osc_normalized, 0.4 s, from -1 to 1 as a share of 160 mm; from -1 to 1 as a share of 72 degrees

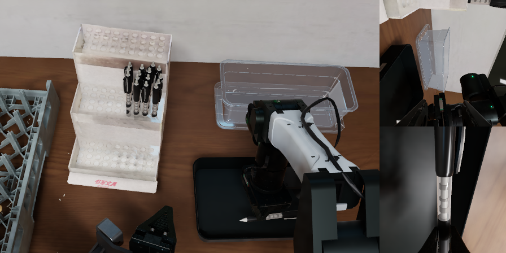R 311 -231 75, -33 -1 -94, -93 -14 33, 8. L 271 -43 167, 93 -33 -18, 19 0 98, 28. Camera 2 -7 879, 53 -10 -84, -4 -100 9

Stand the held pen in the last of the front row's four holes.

[0.029, 0.184, 0.179, 0.138, -0.045, 0.531, 1.00, 0.000, 0.000, 0.000, 0.000, 0.000, 0.000, 0.41]
